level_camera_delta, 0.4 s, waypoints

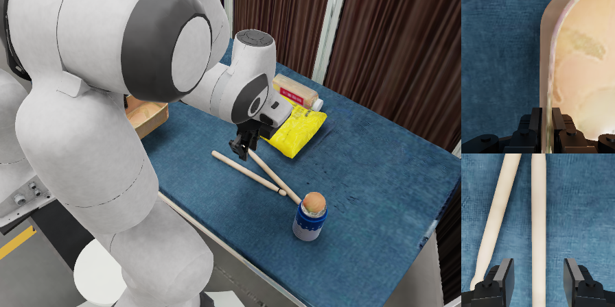R 45 785 635, 0 100 0, -58 0 -81, 34. L -297 789 803, 10 92 -37, 72 -32 -61, 7. Camera 889, 0 78 62, 100 0 0

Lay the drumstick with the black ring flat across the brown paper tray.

R500585499500500500501 L500500501500500500501
